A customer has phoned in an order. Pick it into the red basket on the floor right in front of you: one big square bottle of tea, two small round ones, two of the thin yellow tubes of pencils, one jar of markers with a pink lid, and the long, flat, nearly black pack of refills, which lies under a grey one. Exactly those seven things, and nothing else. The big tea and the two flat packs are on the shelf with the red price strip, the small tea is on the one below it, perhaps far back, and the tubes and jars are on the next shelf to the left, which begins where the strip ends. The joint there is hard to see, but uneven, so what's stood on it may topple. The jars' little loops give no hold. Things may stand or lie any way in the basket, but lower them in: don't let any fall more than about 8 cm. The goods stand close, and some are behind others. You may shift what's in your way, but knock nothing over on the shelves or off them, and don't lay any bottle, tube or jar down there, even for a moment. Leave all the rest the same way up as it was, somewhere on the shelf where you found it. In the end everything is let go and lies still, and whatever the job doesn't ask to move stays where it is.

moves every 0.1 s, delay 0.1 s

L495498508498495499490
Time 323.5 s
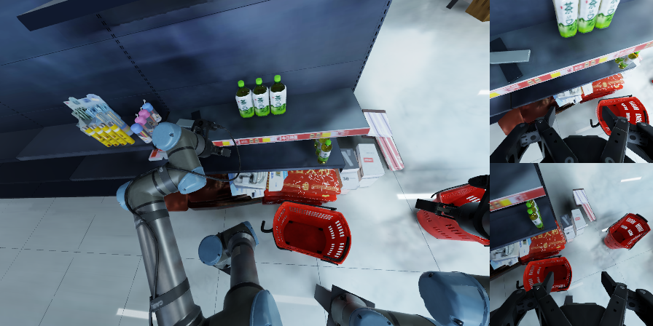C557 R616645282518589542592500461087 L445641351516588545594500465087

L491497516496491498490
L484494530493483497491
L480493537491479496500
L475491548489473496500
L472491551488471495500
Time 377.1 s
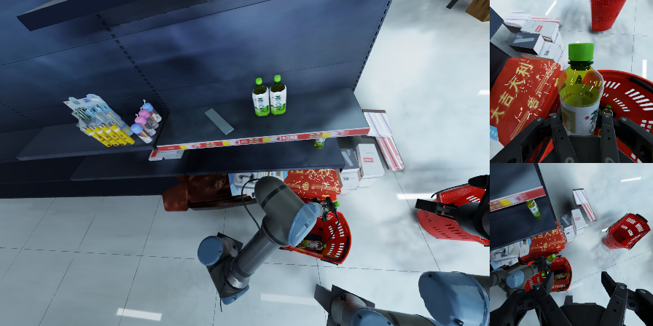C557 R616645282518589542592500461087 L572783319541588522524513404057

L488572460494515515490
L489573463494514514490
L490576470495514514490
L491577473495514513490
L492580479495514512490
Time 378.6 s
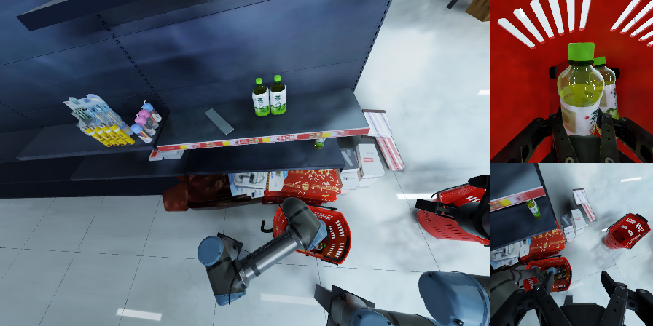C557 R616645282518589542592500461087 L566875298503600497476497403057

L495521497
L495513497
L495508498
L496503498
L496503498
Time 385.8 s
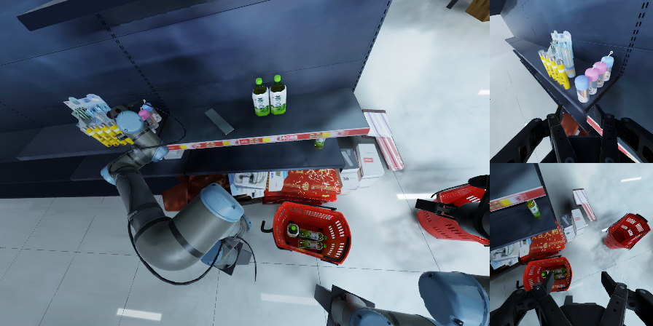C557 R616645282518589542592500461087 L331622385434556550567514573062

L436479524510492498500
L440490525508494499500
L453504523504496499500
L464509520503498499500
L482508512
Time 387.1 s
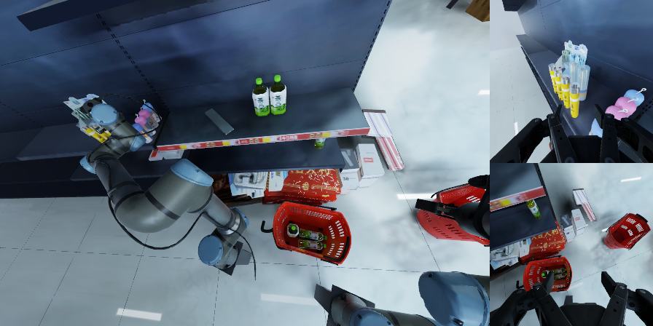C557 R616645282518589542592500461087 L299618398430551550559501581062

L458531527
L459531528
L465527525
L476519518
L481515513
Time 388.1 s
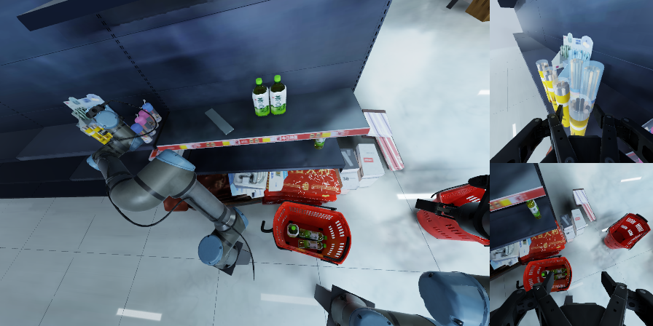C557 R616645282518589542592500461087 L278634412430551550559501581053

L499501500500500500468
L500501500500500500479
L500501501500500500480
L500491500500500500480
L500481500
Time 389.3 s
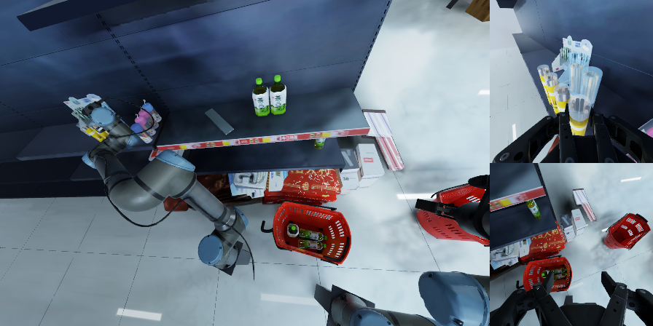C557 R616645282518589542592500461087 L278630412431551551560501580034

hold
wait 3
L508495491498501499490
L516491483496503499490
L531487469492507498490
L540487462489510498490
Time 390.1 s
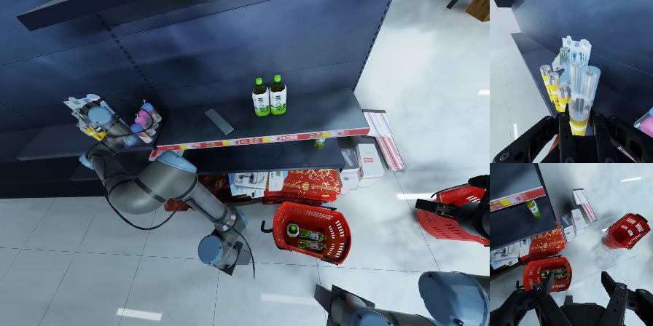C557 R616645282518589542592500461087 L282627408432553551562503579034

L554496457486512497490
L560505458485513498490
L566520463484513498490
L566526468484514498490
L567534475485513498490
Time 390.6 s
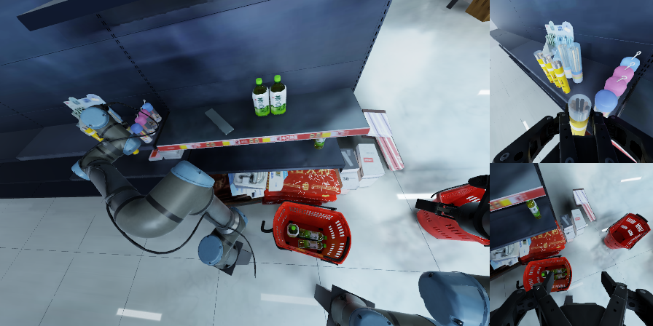C557 R616645282518589542592500461087 L307629390444567549576517563034

L566536478485513499490
L566539481486513500490
L565540482486513499490
L565542483486513499490
L564542483486513499490
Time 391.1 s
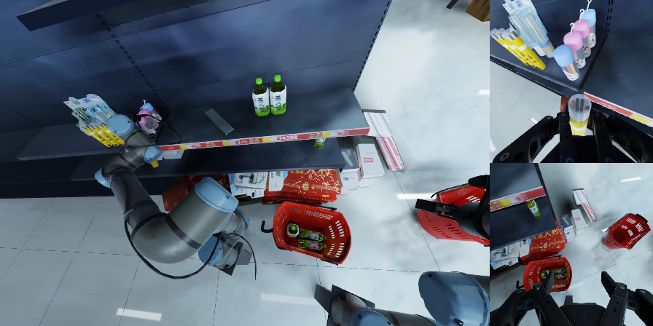C557 R616645282518589542592500461087 L338646381456579543587527541034

L564543483487513500490
L564543483487513499490
L564544483487513499490
L564543482487513499490
L564543481487513499490
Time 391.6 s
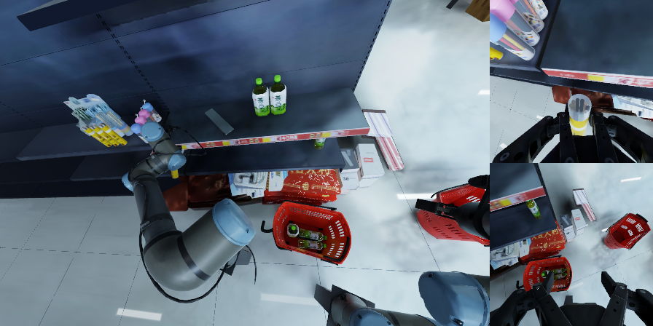C557 R616645282518589542592500461087 L367665373465587533594532516034

L564543481487513499490
L562544482488513499490
L562545481488514499490
L562544480488514499490
L563543479488514499490
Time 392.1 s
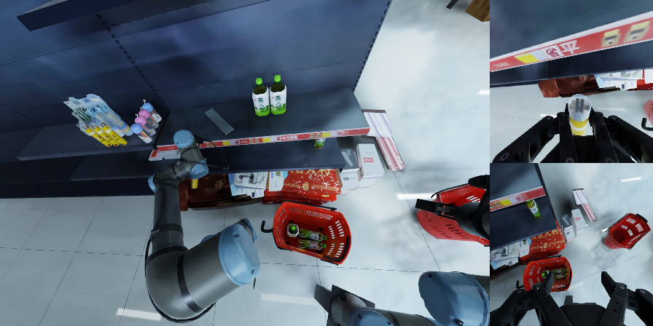C557 R616645282518589542592500461087 L396685365472593522595531489034

L563543479489513499490
L562544478489513499490
L562544477489513499490
L561544477489514499490
L561544476489514499490
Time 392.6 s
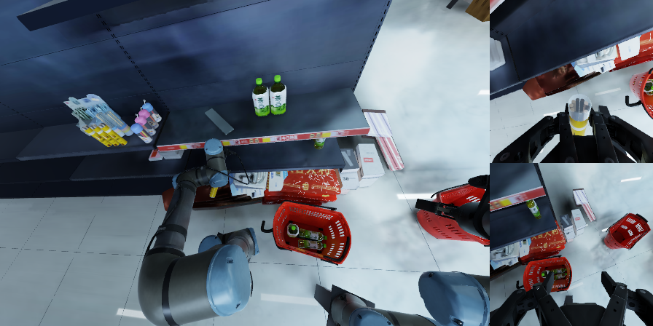C557 R616645282518589542592500461087 L425705356478597511590525465034

L560544475489514499490
L561543474490513499490
L562543474490514499490
L561543474491514499490
L560543473491514499490
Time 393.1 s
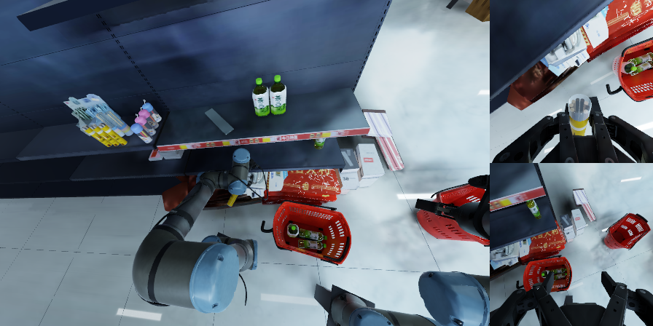C557 R616645282518589542592500461087 L453724345481598500580516442034

L560543472491513499490
L560543471491514499490
L560542472492514499490
L560542471492514499490
L560542471492514499490
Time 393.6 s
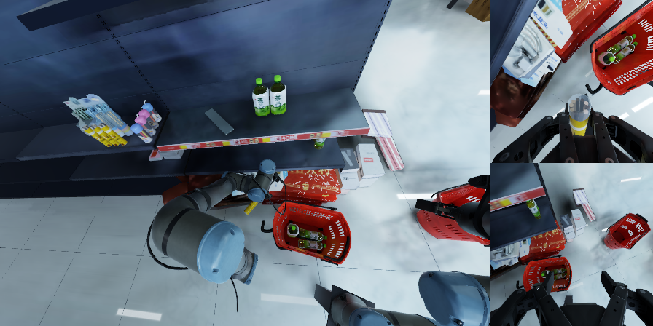C557 R616645282518589542592500461087 L481743333482598491565505424034

L559543470492514499490
L558544470493514499490
L557544470493514499490
L556545469494514499490
L556546469494514499490
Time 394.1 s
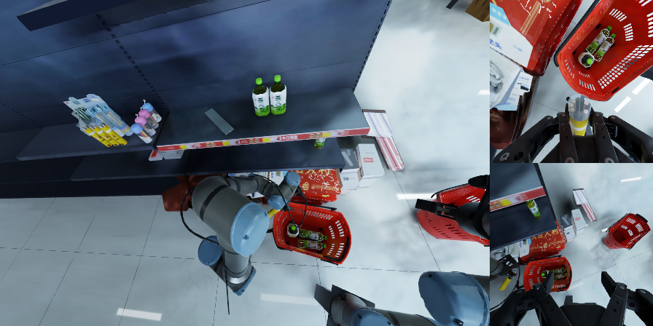C557 R616645282518589542592500461087 L508763320481597484547495412034

L554549468494514499490
L553550469494514499490
L548554468494515498490
L544557468495515498490
L536562469495515497490
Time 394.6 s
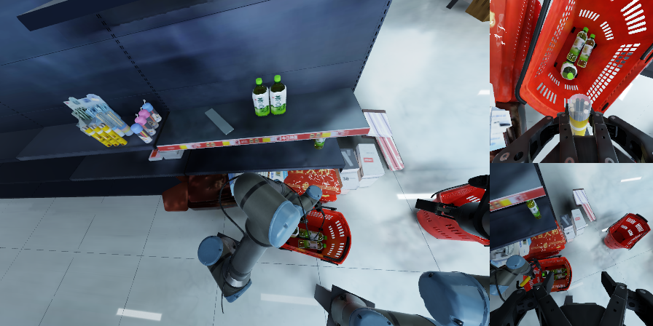C557 R616645282518589542592500461087 L532785306480596480526486404034

L531566469495515498490
L522570470495515498490
L518572470496515498490
L512573472497514497490
L510574473497513497490
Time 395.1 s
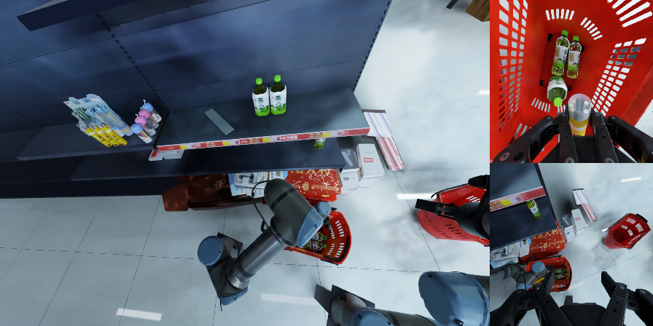C557 R616645282518589542592500461087 L545815293479595479502478402034

L505576475497511498490
L502577477497509498490
L498572484497507498490
L497566490498505498490
L496558497499504499490
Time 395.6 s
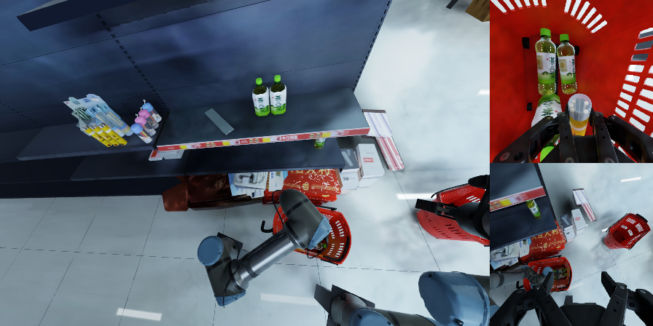C557 R616645282518589542592500461087 L548848284480595478486475404034

L496553500500503500490
L496542501
L497534500
L497524499
L498520499
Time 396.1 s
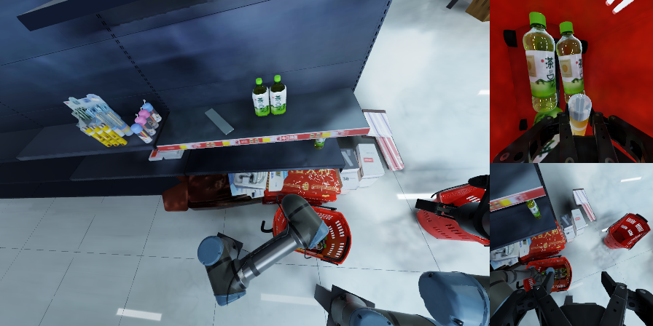C557 R616645282518589542592500461087 L547868284480596478482475405034

L498511499
L498506499
L497502499
L497502499
L498501499
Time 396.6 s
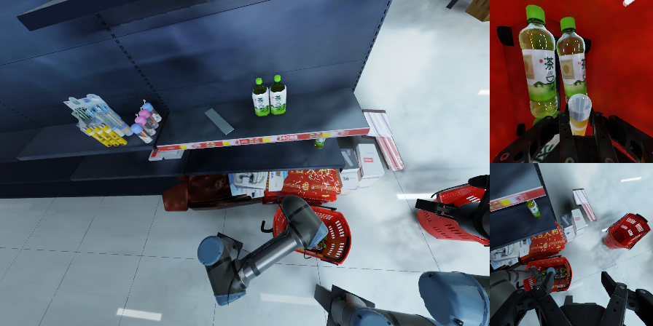C557 R616645282518589542592500461087 L547872284480596478482475405034

hold
hold
hold
L500501500500500500522
L500500500500500500522
L500500500500500500522
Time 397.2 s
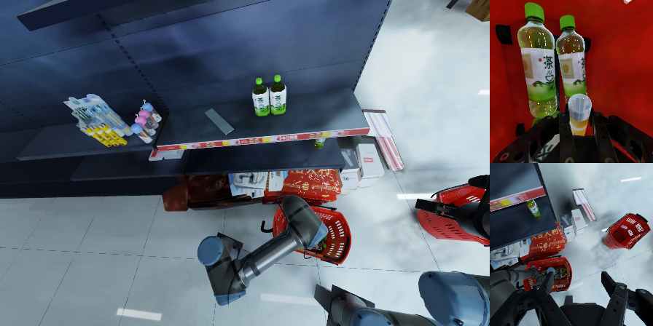C557 R616645282518589542592500461087 L546872284480595478482474405037

L500500500500500499515
L501486501
L501472501
L500449506501499500500
L498437510501498501500
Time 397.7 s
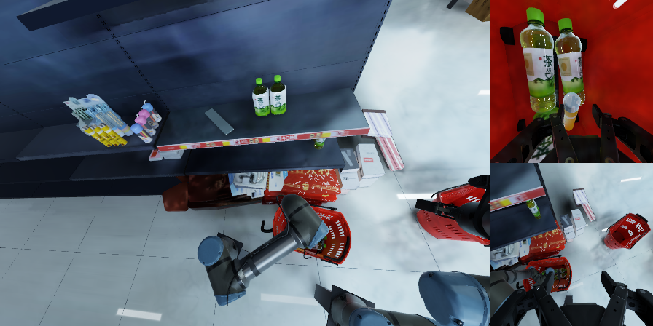C557 R616645282518589542592500461087 L546866284480596478482474405056

L492427517502495501500
L487426521503493501500
L478428525505490501500
L472430527506488502500
L465434528506486502500
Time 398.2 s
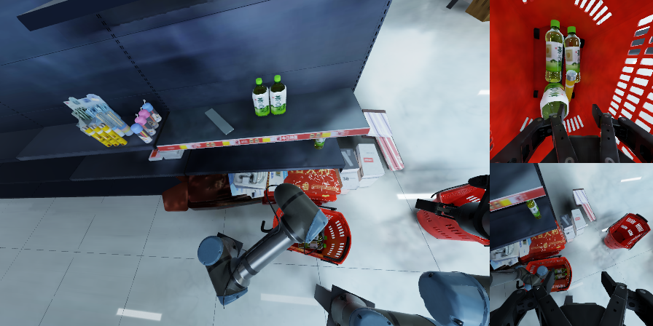C557 R616645282518589542592500461087 L539834292480596480493478403056

L462436529506486502500
L457440530507486502506
L456441531507485503506
L453444531507484503506
L451445530507484502500
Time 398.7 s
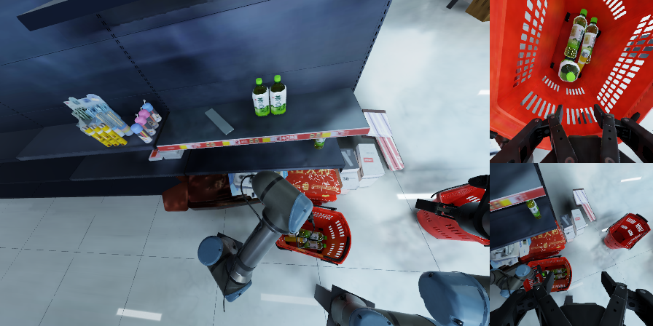C557 R616645282518589542592500461087 L520806305480597485516489402062

L449448531508485502500
L448448532508485502500
L447450532508484503500
L445451531508484502500
L445452532508484502500
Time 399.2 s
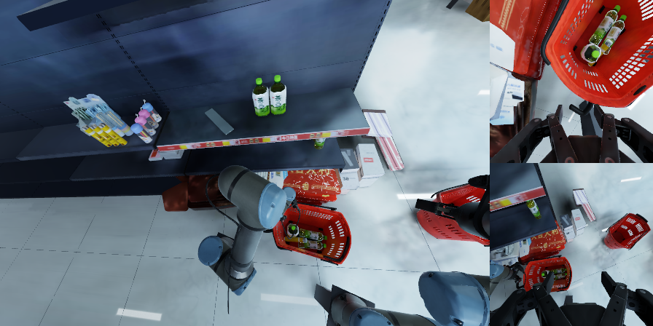C557 R616645282518589542592500461087 L496783318479597492540501408062

L444452532508485502500
L444453531509484502500
L443453530509484502500
L443453530509484502500
L443453531509485502500
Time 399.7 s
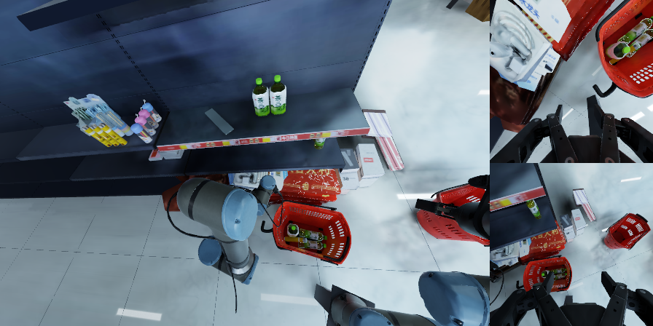C557 R616645282518589542592500461087 L470761332476597499561514422062

L443454530510485502500
L442453529510485502500
L442453528510485502500
L442453527510485501500
L441452527511485501500
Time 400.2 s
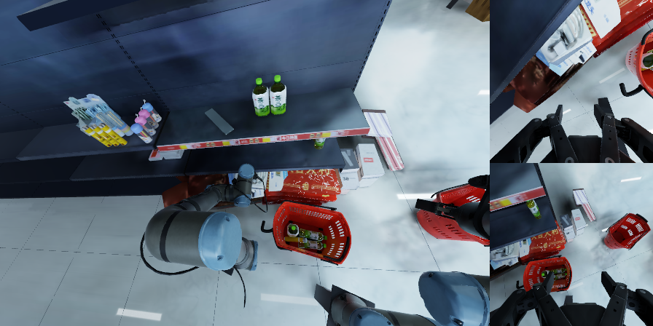C557 R616645282518589542592500461087 L443740345472596507577527442062

L441452527511485501500
L441451526512485501500
L441451525512485501500
L441451524512485501500
L441451524512485500500
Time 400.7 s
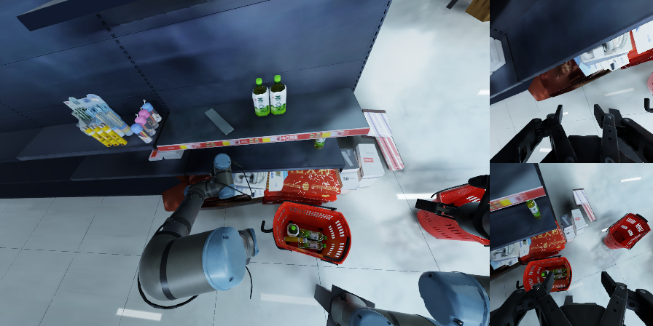C557 R616645282518589542592500461087 L416718356468593517588536468062

L441451523512486500500
L441451522512486500500
L441450521512487500500
L441450520513486500500
L441450519514487500500
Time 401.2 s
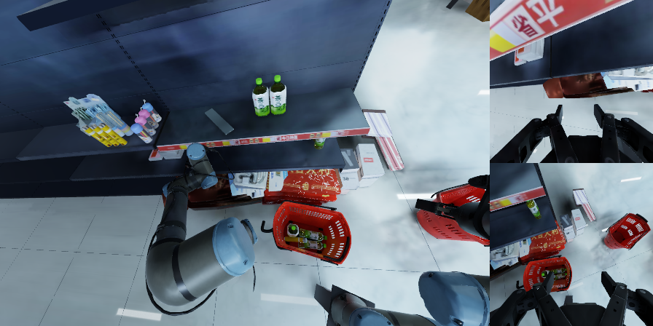C557 R616645282518589542592500461087 L389696366462589527592540496062

L440450519514486500500
L440450519514487500500
L440450519514487500500
L440451518514487500500
L439451517514487499500
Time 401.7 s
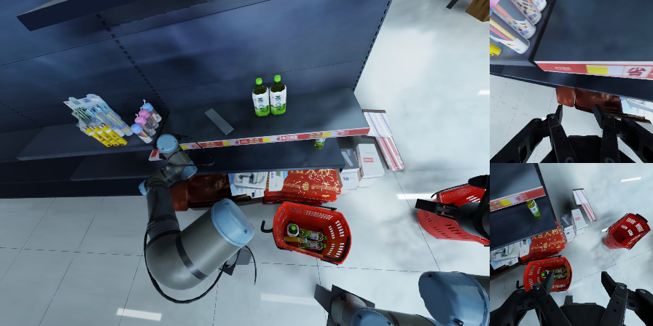C557 R616645282518589542592500461087 L361673374455581537589538524062

L439451517515487499500
L439451517515488499500
L439451517515488500500
L438451516515488500500
L437452517516488499500
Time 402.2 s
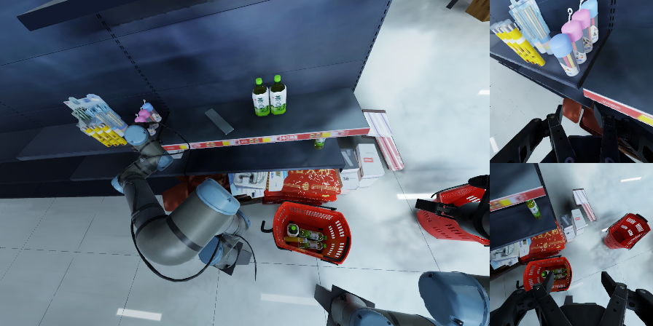C557 R616645282518589542592500461087 L333651381448572545582529549062

L437453517516488499500
L436456519516489499500
L435458519515489500500
L433464523515489499500
L432469525515489499500
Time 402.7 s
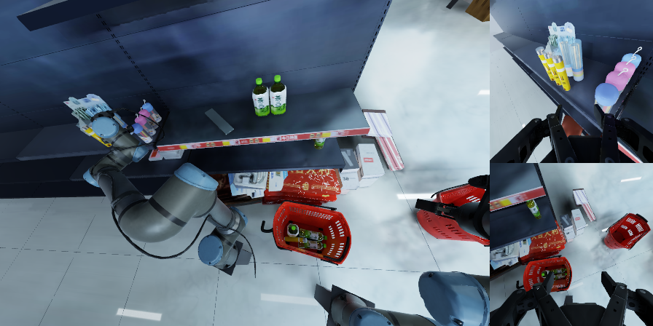C557 R616645282518589542592500461087 L303630389439560552571513569062

L436483529512492499500
L441494529509494500500
L456506527505497500500
L465510522503498500500
L482508512
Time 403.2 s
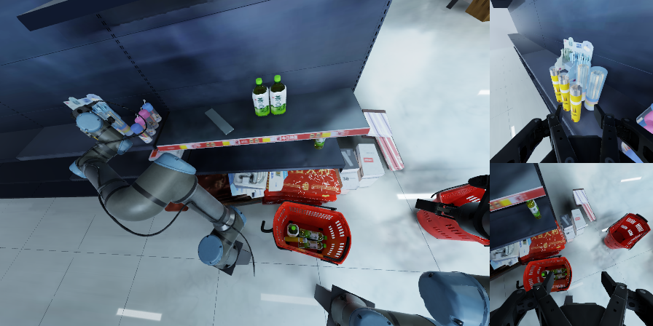C557 R616645282518589542592500461087 L277625401434552554564502577062

L492504506
hold
hold
L493505507
L485510513
L480513518
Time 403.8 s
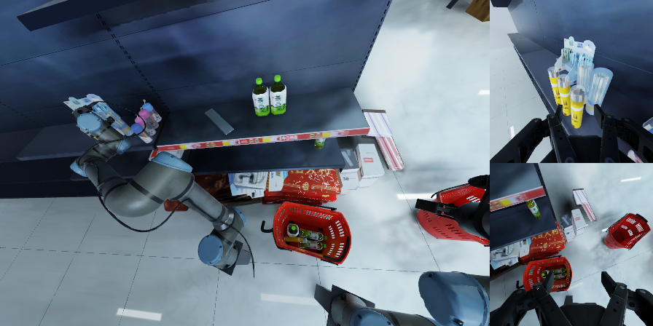C557 R616645282518589542592500461087 L273628405434552554563501577062

L480513517
L484512514
L488510511
L492507508
L493505507
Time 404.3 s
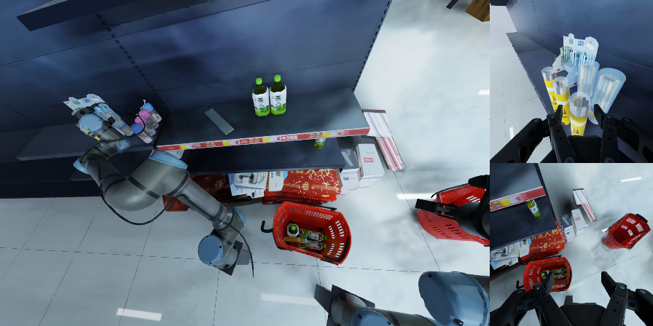C557 R616645282518589542592500461087 L265633411434552554563501577062

L496503504501500501460
L498501502501500501460
L500501500500500500460
L500500500500500499468
L500500500500500500480
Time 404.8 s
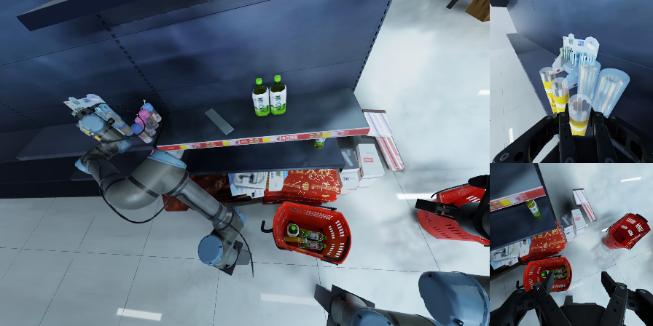C557 R616645282518589542592500461087 L263634412433551554563501577034

L500500500500500500480
L500490500500500500480
L500480500
L500481500
L501490499
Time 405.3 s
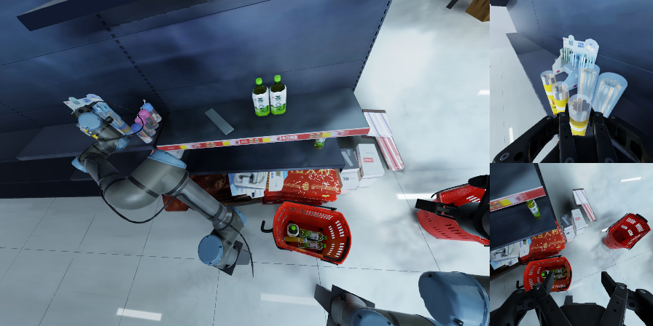C557 R616645282518589542592500461087 L263631412433552554563501577034

L501497499
L501497499
L500497500
L500497500
L500498500
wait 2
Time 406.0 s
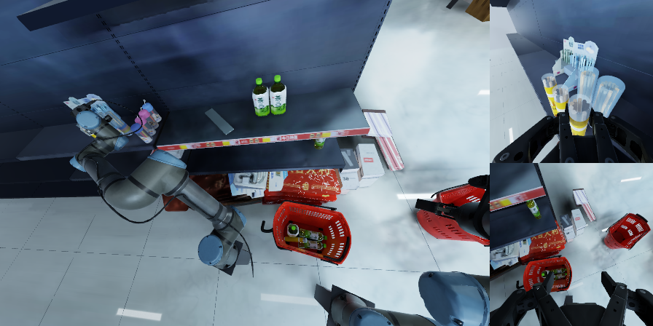C557 R616645282518589542592500461087 L263629412433552554563501577034

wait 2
L511495494497502500490
L522491489495504500490
L540487481491507500490
L550486477490509499490
L563491471487511499490
L569497469485512499490
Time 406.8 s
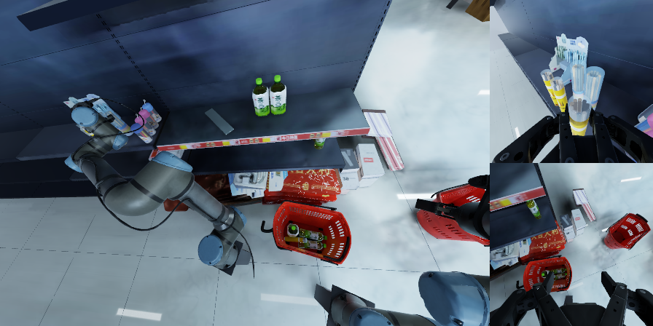C557 R616645282518589542592500461087 L278625405439558554570509571034

L572509470484513499490
L571516471485513499490
L569526474486513499490
L569531477486514499490
L568535479486514499490
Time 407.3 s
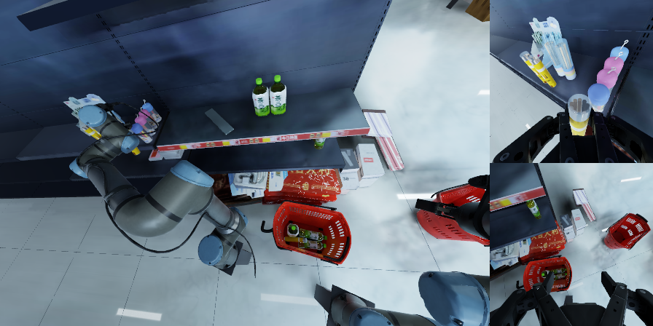C557 R616645282518589542592500461087 L311631392451571550583522552034

L567537480486513499490
L566539481487513500490
L565540482487513500490
L565542481487513499490
L564542481487513499490
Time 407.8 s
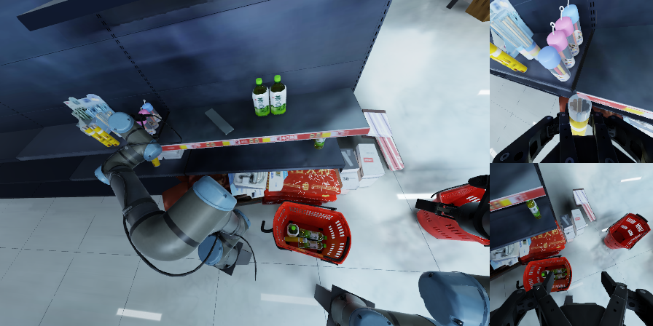C557 R616645282518589542592500461087 L341648384461582543592529527034

L564542481488513499490
L564542481488513499490
L564543481488513499490
L563543481488513499490
L563543480488513499490
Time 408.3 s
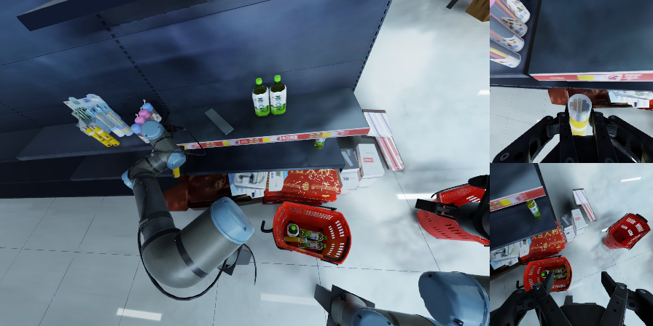C557 R616645282518589542592500461087 L371667375471590533595530502034

L563542480488513499490
L563543479489514499490
L563543479489514499490
L562543478489514499490
L563543477489513499490
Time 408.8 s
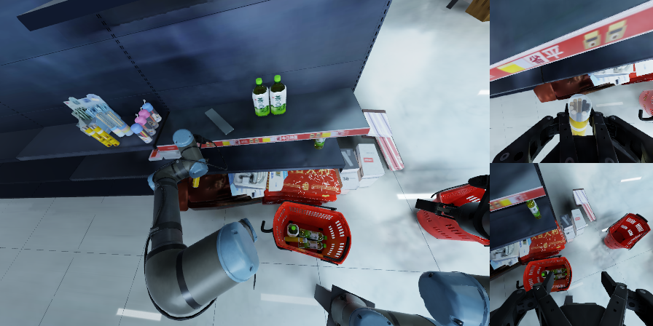C557 R616645282518589542592500461087 L400687366479595522594526477034

L562543477490513499490
L562543476490514498490
L562543476490514498490
L562542475490514498490
L562543474491514499490
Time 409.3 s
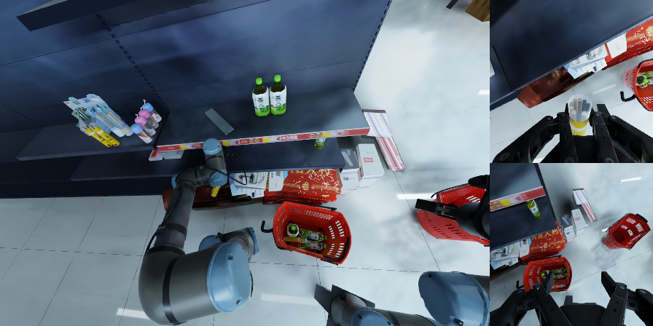C557 R616645282518589542592500461087 L429706356485598510587518454034

L561543474491514499490
L561543473491514498490
L561542473491514498490
L561542472492514498490
L561542471492514498490
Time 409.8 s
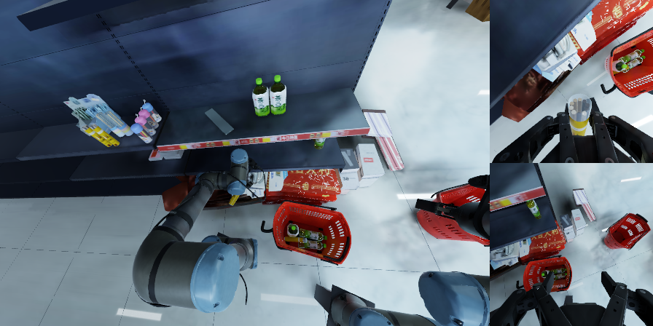C557 R616645282518589542592500461087 L457725345489599500574508434034

L560542471492514498490
L560542470493514498490
L560542469493514498490
L559542469493514497490
L559542469493515497490
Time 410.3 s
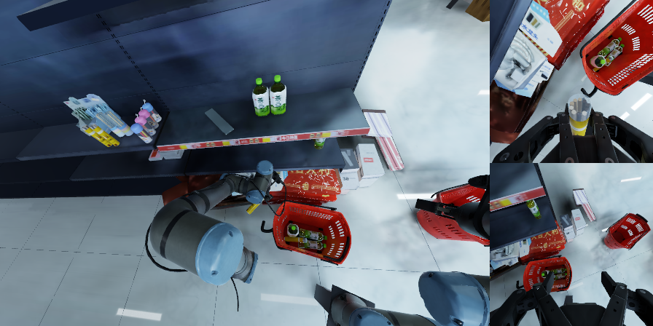C557 R616645282518589542592500461087 L485744332491599491558498418034

L558542469494515497490
L558543468494515498490
L557543468494514498490
L557545467494514498490
L555546467495514497490
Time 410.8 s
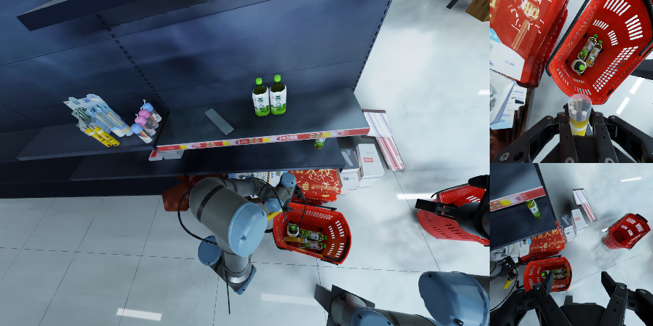C557 R616645282518589542592500461087 L512763318493598483537487408034

L552549466495515497490
L550551466495515497490
L544556466495516497490
L539560467496516497490
L529565467496517497490
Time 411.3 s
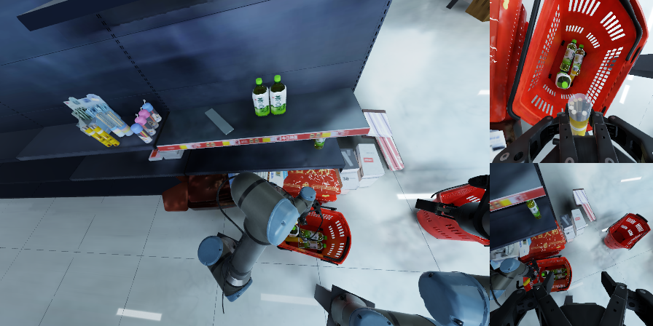C557 R616645282518589542592500461087 L535786303493597478514479403034

L524568468496517497490
L515571468496516498490
L512573470497515498490
L506575473498514498490
L503576475498514498490
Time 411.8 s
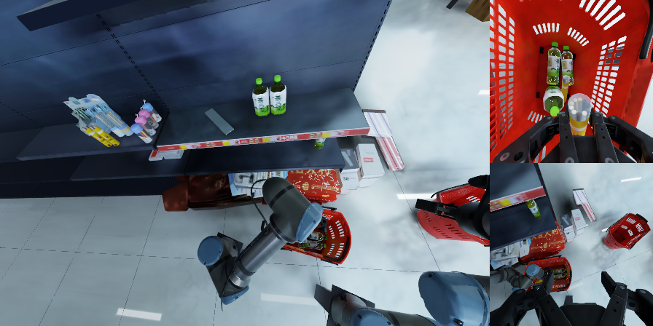C557 R616645282518589542592500461087 L545817290492596475488474404034

L499575480498511499490
L497574483498510499490
L497567490499507499490
L497559494500506499490
L498544498
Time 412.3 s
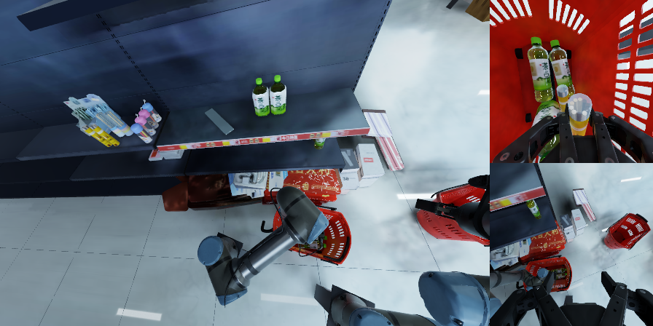C557 R616645282518589542592500461087 L545849283490596474472472408034

L497535498
L498524499
L498520499
L498511499
L498506498
